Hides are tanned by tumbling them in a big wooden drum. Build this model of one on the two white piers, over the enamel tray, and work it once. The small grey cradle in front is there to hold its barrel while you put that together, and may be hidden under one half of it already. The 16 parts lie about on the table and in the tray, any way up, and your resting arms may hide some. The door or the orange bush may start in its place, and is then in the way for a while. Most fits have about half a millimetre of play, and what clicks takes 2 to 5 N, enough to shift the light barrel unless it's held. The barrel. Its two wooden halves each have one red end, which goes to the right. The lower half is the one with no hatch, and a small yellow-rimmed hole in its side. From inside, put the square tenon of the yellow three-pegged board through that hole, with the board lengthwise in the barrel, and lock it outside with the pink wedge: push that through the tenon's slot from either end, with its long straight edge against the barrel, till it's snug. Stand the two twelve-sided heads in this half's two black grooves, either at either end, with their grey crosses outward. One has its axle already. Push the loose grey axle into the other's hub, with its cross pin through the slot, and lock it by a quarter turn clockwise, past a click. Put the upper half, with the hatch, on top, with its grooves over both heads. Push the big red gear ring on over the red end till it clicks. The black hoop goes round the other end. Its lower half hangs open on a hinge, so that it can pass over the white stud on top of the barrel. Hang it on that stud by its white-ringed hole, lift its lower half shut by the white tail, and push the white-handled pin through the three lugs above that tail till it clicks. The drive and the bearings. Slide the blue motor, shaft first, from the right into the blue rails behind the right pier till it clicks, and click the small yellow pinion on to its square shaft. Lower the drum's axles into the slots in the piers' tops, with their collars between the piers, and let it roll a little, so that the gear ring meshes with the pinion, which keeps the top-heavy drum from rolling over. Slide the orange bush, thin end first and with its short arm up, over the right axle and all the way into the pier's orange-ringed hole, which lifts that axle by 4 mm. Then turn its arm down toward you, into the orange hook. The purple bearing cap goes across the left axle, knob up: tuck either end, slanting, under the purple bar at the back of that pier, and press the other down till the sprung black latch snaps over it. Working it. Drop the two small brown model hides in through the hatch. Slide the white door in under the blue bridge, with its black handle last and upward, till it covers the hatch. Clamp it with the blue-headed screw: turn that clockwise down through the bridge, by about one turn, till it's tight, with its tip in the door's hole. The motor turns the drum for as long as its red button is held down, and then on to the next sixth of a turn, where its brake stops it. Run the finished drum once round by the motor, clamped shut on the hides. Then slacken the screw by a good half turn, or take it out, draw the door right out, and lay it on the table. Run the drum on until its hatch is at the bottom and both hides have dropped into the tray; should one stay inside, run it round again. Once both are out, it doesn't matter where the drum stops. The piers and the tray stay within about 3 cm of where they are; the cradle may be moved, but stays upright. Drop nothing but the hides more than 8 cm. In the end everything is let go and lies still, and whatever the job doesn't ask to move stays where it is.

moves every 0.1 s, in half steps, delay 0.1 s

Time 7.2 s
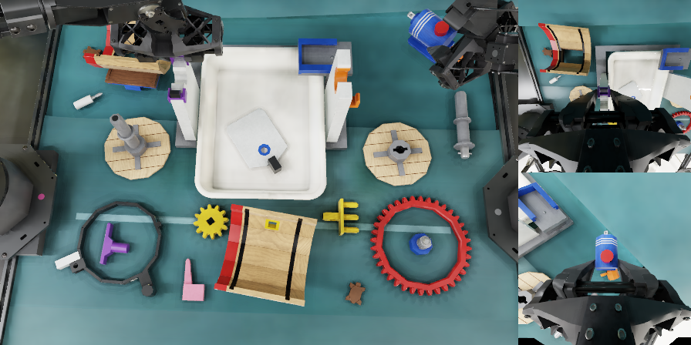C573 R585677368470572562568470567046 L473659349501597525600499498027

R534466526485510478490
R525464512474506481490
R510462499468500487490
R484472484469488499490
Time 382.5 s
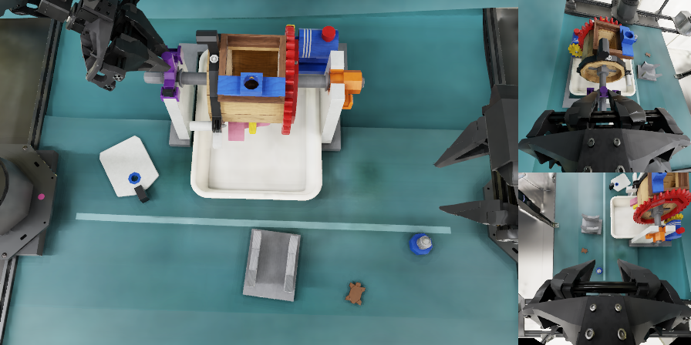C573 R561637288443582503504499600050 L472651341578562489498485401015

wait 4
L498504495509500500490
L499508493518500501490
L498510492523502499490
L498512492523502499490
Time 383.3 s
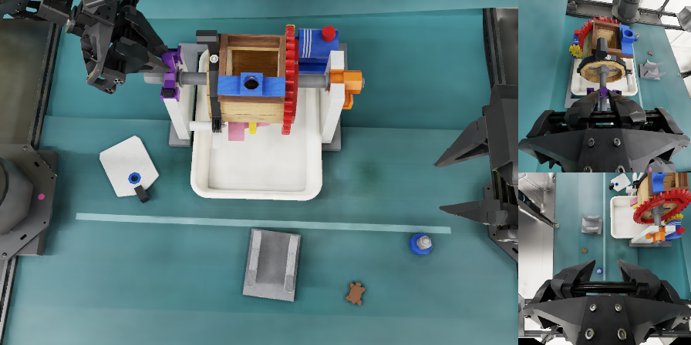C573 R561637288443582503504499600050 L472651341578562492497491400015

L498514495516500500490
L500516496511500501490
L498520495506500501490
L498522495
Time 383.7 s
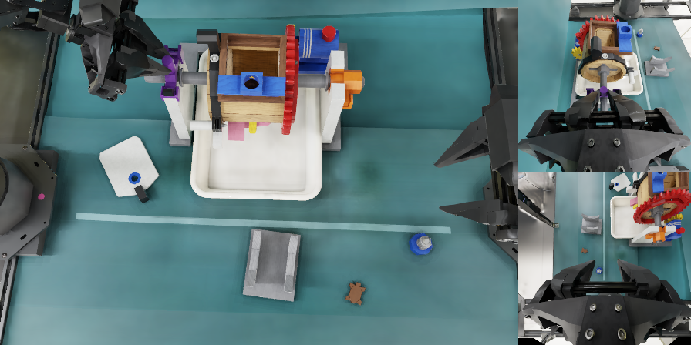C573 R561637288443582503504499600050 L472652341579562498496501400015

L498522495
L496520495
L497520494
L497520494
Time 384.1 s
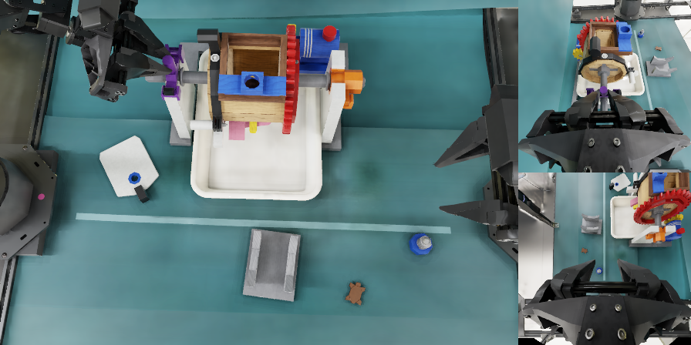C573 R561637288443582503504499600050 L472652341579561499497503400015

L497520494
L500500500500500500490
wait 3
L500502500487502502490
L500500500476502503490
L500500500480502503490
L500500500487500502490
L500500500495498502490
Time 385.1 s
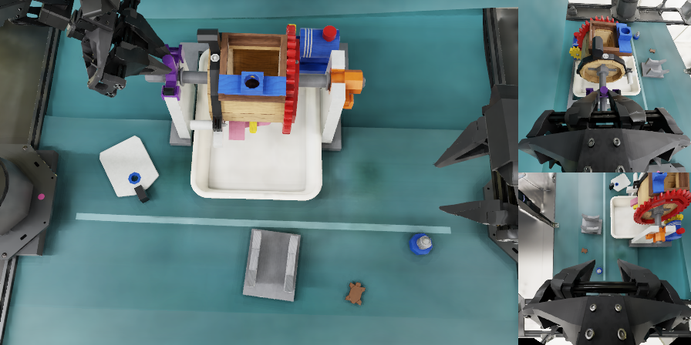C573 R561637288443582503504499600050 L472652341579561493495495400015

hold
hold
hold
L501500498497498501518
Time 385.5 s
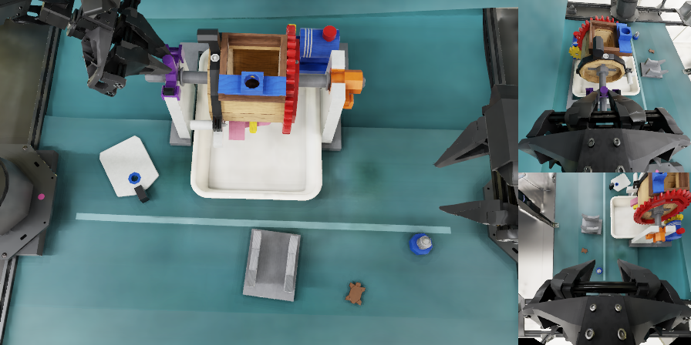C573 R561637288443582503504499600050 L472652341579561492495494400015

L501500498497500501518
L500500500500500500514
hold
hold
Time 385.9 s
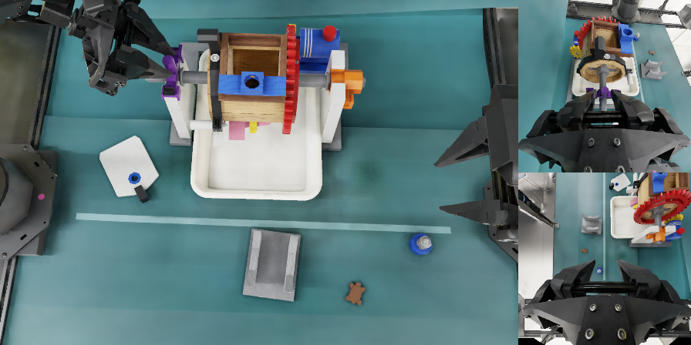C573 R561637288443582503504499600050 L472652341578561492497492400032

hold
hold
R481512485511482488487 L477478501
R464526471521466475487 L454458504
R453538456526454466492 L460440473496506507500
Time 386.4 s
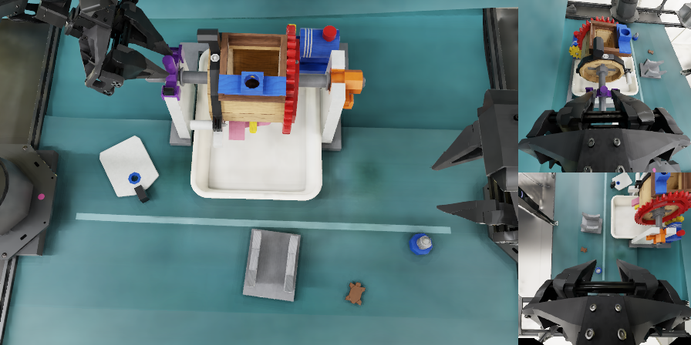C573 R559639287446584503498495600042 L470650341578562492495492400032

R453542453526452466500 L478432444493508517500
R456546451526452466500 L494462394493516528500
R459550450523452467500 L498494362496520537500
R462554445523452467500 L489512359502518538500
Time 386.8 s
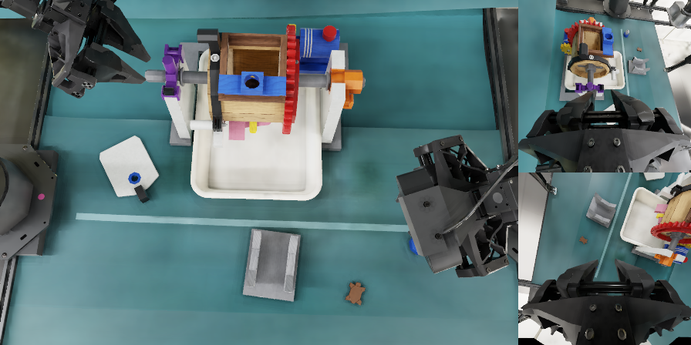C573 R551647280464593505467483593038 L466642329570570485494486401032

R464556446523452467500 L478512369507514536500
R470562442521450466500 L467508390514508528500
R473564442518450467500 L465506403519504524500
R479568443518450467500 L463498418520500513500
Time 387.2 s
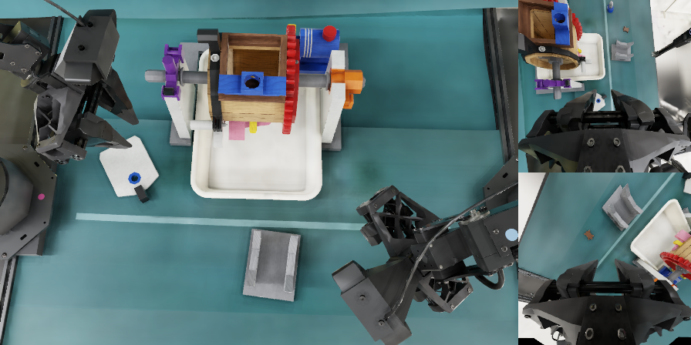C573 R545659271483598510437481575038 L462642307555582484491487401032

R484572443518450467500 L463494430522498505500
R491576442517450466500 L466484442519494495500
R497580443517450466500 L470478447518494487500
R503582458514458471500 L484490471512496491500
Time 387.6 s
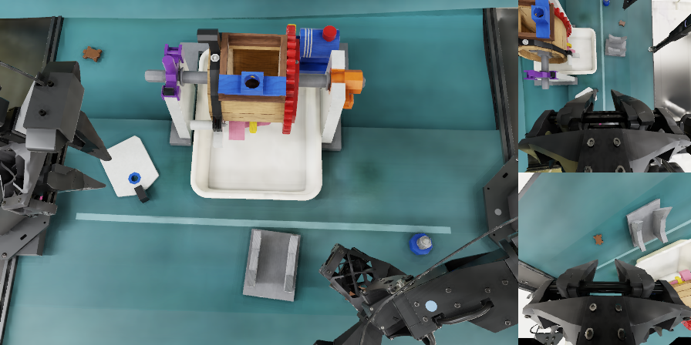C573 R542674261500598519414491550038 L456638293555583493496495400032

R508586473510468478500 L494502490509502496500
R505552487506482489500 L500512509506498501500
R501516494502492496500 L502512508
R502494496 L502514505
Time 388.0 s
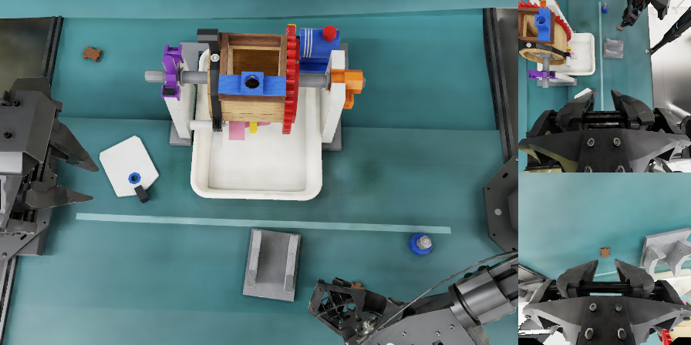C573 R542687257509596526406499535038 L454636290558581496495498400032

R501490494 L502514505
R501490494 L503510504
R501490494 L504508502
R502490496 L502504501
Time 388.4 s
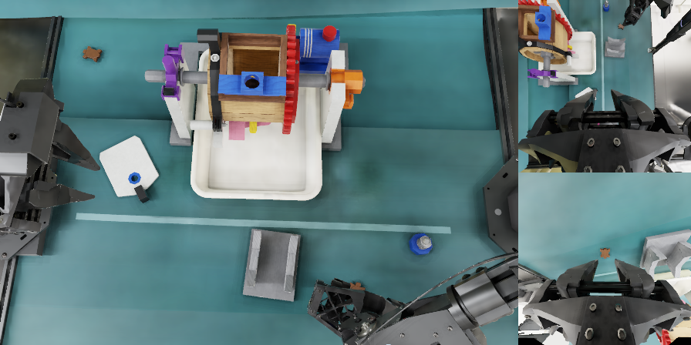C573 R542688257509596526406500534038 L454637290557582497496500400032

R502492496
R499492497
R500492500
R498494499
R498494499
hold
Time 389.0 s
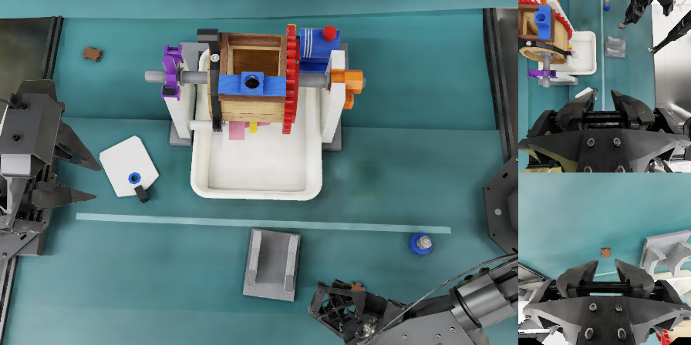C573 R542687257509596526406500534038 L454637290557582497496500400032

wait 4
R502516505
R504530509
R508540514
R513542518
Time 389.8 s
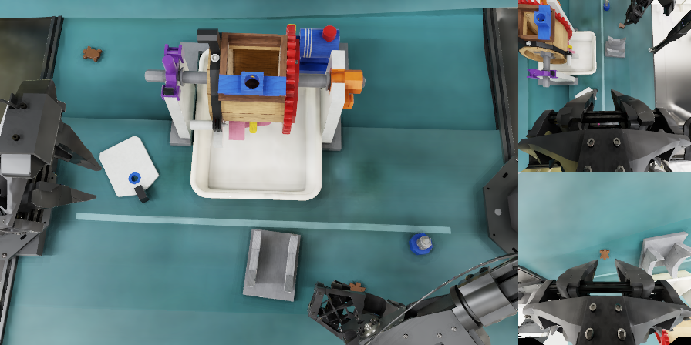C573 R542688256506597525406498533038 L454637290557582497496500400032

R513538518
R514538519503502495500
R513536518503504495500
R513538521504504493500
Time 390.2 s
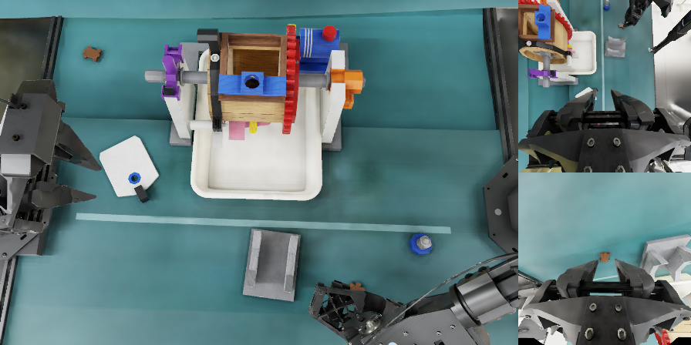C573 R542691257505597524405497532038 L454637290557582497496500400032

R513540521504504493500
R514538519506502494500
R513536518504504493500
R513530518504504493500
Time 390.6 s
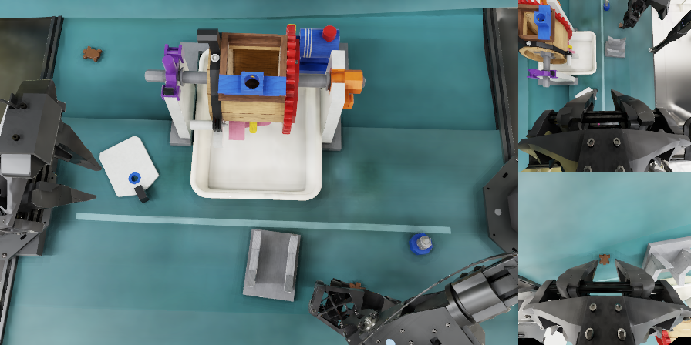C573 R542694257505597524405497532038 L454637290557582497496500400032

R514526517504504493500
R514522517504504493500
R514522517504504493500
R514522517504504493500
R514522517504504493500
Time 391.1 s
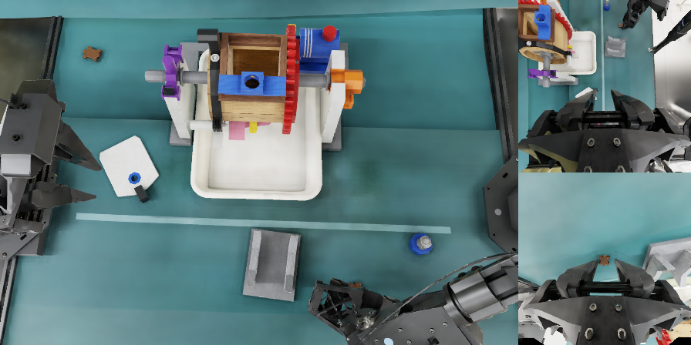C573 R542695258506597524405497532038 L454637290557582497496500400032

R509516512503502495500
R506510506
R504506502501502498471
R502502501500502500471
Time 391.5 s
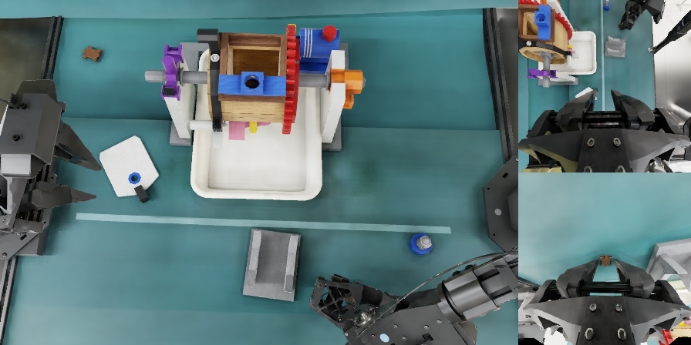C573 R543697259508596525406499533031 L454637290557582497496500400032

R500500500500500500484
R502500501500500500492
R500500500500500500492
R500500500500500500492
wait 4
R497472501
R496446500
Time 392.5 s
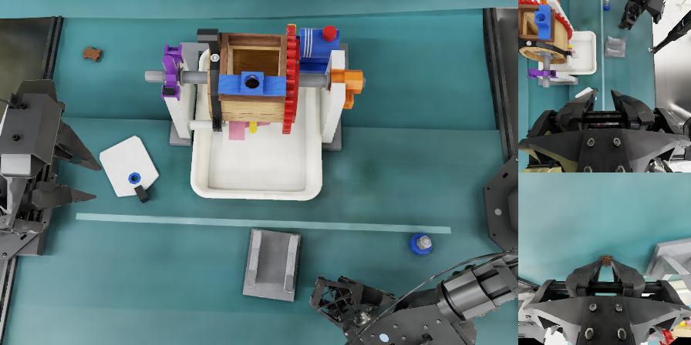C573 R544697260509596526406500534018 L454637290557582497496500400032

R459418505499494502490
R417398505498490508490
R399394517497490510490
R399396522498490508490
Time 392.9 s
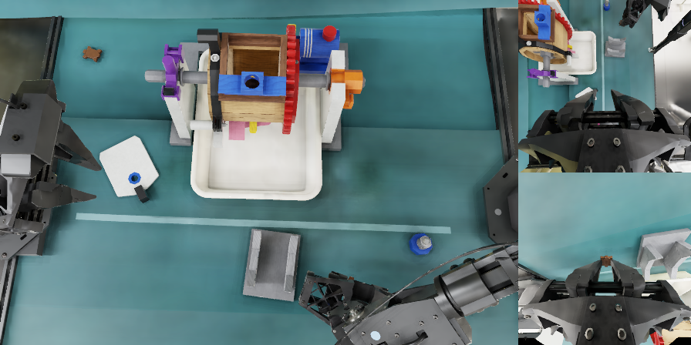C573 R537686261509596527405501530018 L454637290557582497496500400032

R403396531498490508490
R408398538499490506490
R414390548500490504490
R419384556500492504490
